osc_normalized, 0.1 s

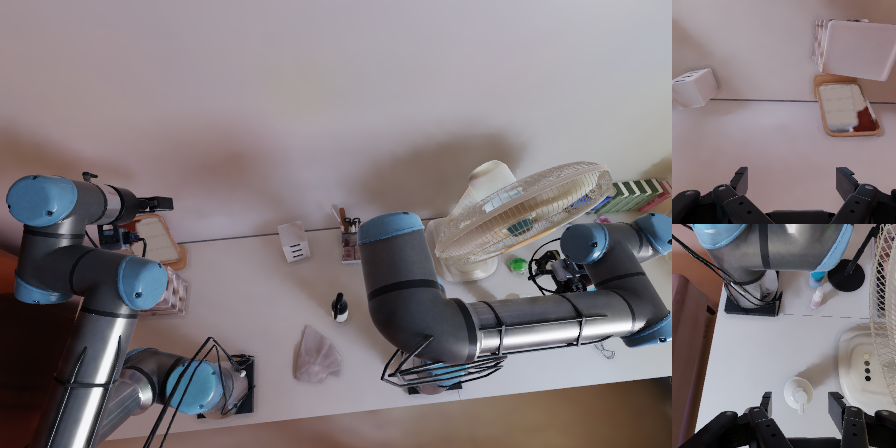R 134 -580 253, -2 23 -97, 100 8 0, 60. L 377 366 437, 49 0 -87, -2 100 -1, 88. Camera -83 -45 1099, 49 -3 -87, -10 -99 -2

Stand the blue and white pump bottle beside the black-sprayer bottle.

[0.004, -0.010, -0.003, -0.004, -0.001, -0.005, -0.37, 0.000, 0.000, 0.000, 0.000, 0.000, 0.000, -1.00]
